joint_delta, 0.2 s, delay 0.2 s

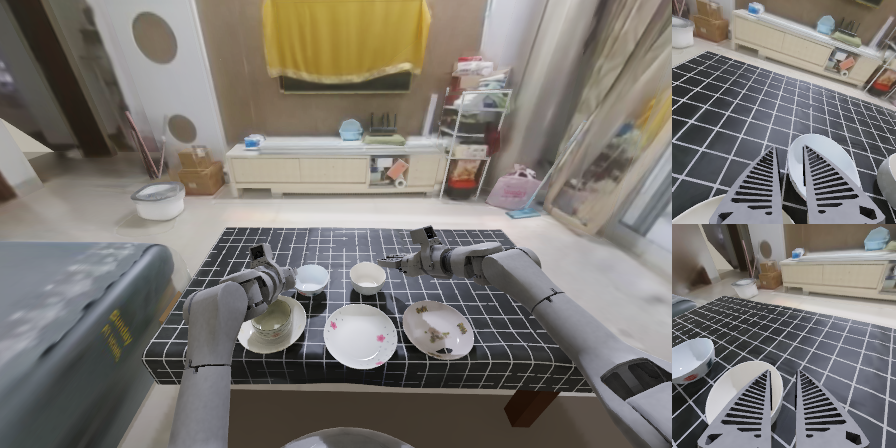R joints -26 -32 -22 -82 31 -39 23, 711 -133 96, 66 51 -55, 54 -83 -13, 32. L joints 48 -8 -3 -113 -22 61 18, 653 176 94, 80 -6 -60, 15 -94 29, 33. Base. Camera 39 24 675, 84 0 -55, 0 -100 0

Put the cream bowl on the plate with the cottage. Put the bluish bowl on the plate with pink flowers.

R521540465600472572509501 L487509515599515417477501 B500500500
